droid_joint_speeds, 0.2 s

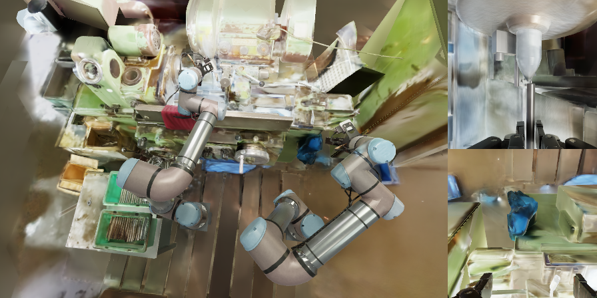R joints 45 -126 111 -94 -70 -40, 376 -364 408, 46 2 -89, 1 100 3, 88. L joints 76 -81 93 -147 -80 81, 729 309 382, 71 0 -71, 71 0 71, 15. Camera -27 66 1363, 32 8 -95, 10 -99 -5

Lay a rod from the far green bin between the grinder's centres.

[0.00, 0.00, 0.00, 0.00, 0.00, 0.00, 0.00, -0.01, -0.08, 0.02, 0.06, 0.01, -0.01, 0.77]
